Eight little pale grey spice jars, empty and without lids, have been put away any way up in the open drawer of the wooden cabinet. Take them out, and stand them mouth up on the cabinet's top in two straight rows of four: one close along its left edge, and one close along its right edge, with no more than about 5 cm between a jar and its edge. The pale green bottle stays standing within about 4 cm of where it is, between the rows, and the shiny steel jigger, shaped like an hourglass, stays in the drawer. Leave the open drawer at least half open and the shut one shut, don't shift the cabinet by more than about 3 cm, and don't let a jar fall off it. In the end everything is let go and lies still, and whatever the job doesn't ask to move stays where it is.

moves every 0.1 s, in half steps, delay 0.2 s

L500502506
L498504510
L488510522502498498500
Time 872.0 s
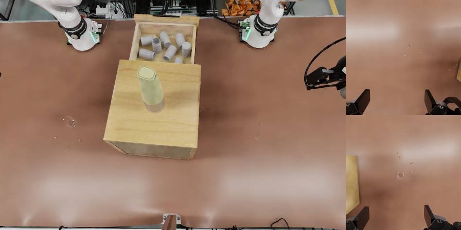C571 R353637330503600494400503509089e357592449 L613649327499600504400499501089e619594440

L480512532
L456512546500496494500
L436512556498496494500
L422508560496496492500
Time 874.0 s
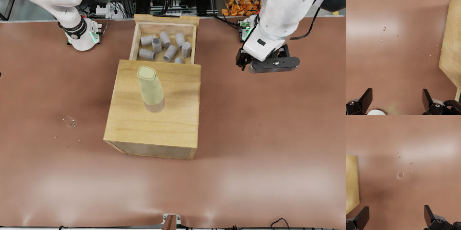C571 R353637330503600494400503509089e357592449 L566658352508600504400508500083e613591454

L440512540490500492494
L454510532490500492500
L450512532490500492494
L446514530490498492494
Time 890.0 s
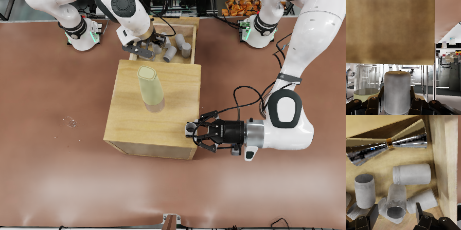C571 R474689402511593535406499534065e374594450 L508667297403523509491501400041e611624400

R518494504 L492462484500496512490
R518494506 L492462484500496512490
R518494506 L494470486500496510490
R514494504 L498482490498498506490
R514494504 L500492494
R514494504 L500496496
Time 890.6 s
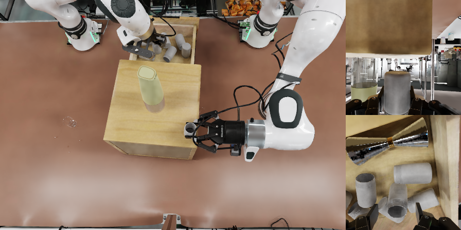C571 R474689403512593535406499534065e374594450 L507662296402519507493501400041e611624400

R514494502
R512494502
R512496504
R512496504
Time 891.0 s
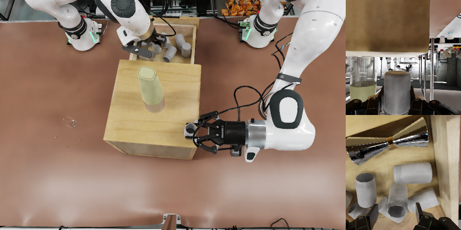C571 R474689403512593535406499534065e374594450 L507662295402518507493501400041e611624399

R512496504
R512496504
R512496504
R512496502
R508496500
R506498500
hold
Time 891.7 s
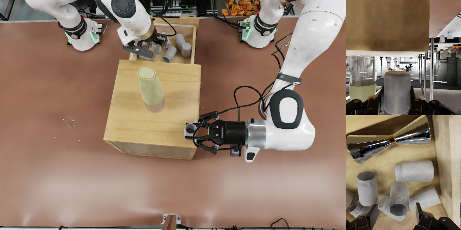C571 R475689403513592536406500535065e374594449 L507662295402518507493501400041e611624399

hold
hold
hold
R498506502 L500506502
R494514504502500502500 L500512504502500500490
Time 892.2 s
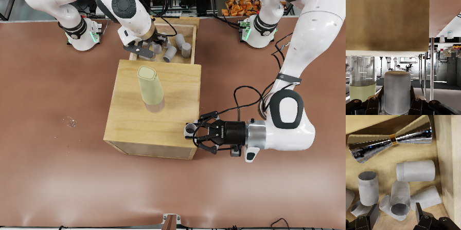C571 R476689403513592536406500535065e374594449 L507662295402518507493500400041e611624399

R490528508 L498518504
R486540510 L498522506
R490546512 L498526508
R492546512 L498528508
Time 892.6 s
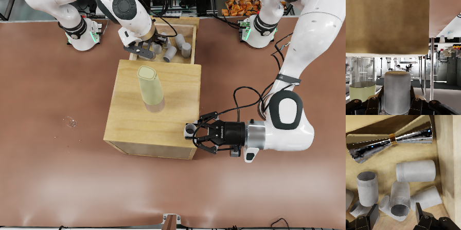C571 R476690403513592537406499535065e374594448 L507663295402518507493501400041e611625399

R496540514 L500526508
R496534514 L500526510
R498528512496498498500 L500522510
R496524510 L500520508
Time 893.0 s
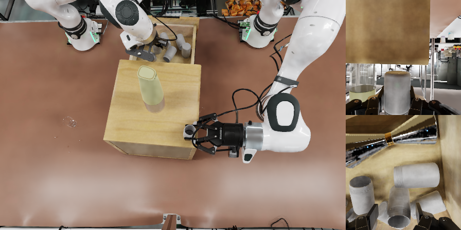C571 R476696405513592537407498536065e375595447 L506666295402517508492501400041e611626398

R496518508 L500518508
R494514508 L500516508
R494510506 L500514508
R494508504 L500512508
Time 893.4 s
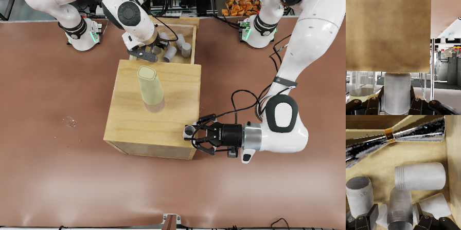C571 R477698406513592537406499535065e376595447 L506669295402517508492501400041e611627398

R492508502 L502510508
R492508502 L502510508
R492508502498498498460 L502510508500500498535
R492508502498498498460 L502510508498500498535
R492508504498498500460 L502510508500500498535
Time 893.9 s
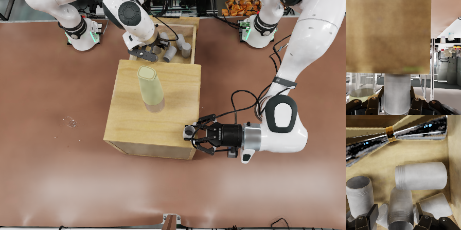C571 R477698406513592536406499535065e376595447 L506669295402517508492501400041e611627398

R490508504498498500460 L502510508500500498527
R490508504498498500460 L502506506500498498514
R490508502498498500460 L502504506
R490508502498498500460 L502502506
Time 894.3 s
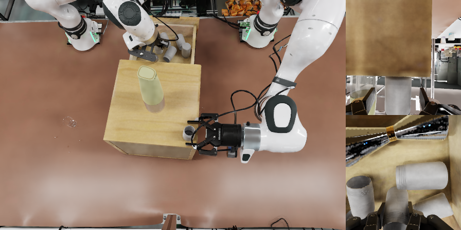C571 R478698406513592536407500535040e376595447 L506670296402517508492500400075e611627398

R490508502 L502502506
R490508502 L502500506
R490508502 L504500506
R490506502 L504500506
R490506502 L504500506
R490500502 L504498508
R492492500496498498490 L504494510
R494476500 L512486510500502498500
R494460500494498498490 L522478512
R496434500494500496490 L538466510
R496412502494500496490 L550458510498504496500
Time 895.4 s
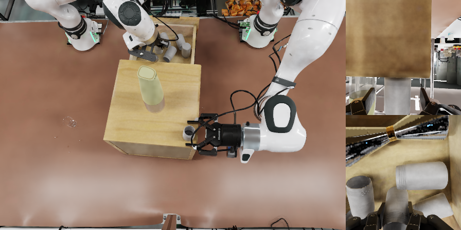C571 R478698406514592536406500535040e375595447 L506670295402517507493500400076e611626398

R494394496494504498490 L566452502496506496500
R490386486496508500490 L574454492494508494500
R484388466498516502490 L566462500490512488500
R478394450500522502490 L552472510488518482500
